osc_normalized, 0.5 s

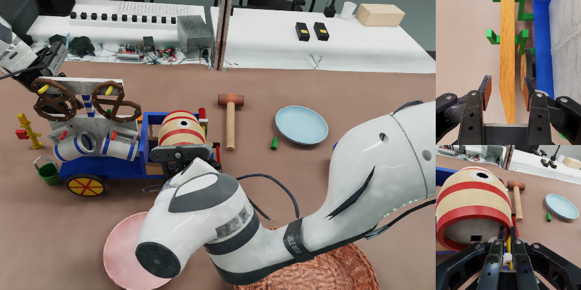R 342 128 179, 86 -25 -44, -14 -96 26, 8. L 530 467 156, 0 -53 -85, -100 0 0, 40. Camera -107 182 745, 65 -14 -75, -9 -99 10

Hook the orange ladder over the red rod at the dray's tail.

[-0.007, 0.001, -0.005, -0.007, 0.002, 0.001, 0.99, 0.000, -0.045, -0.084, -0.005, 0.000, 0.005, 0.07]
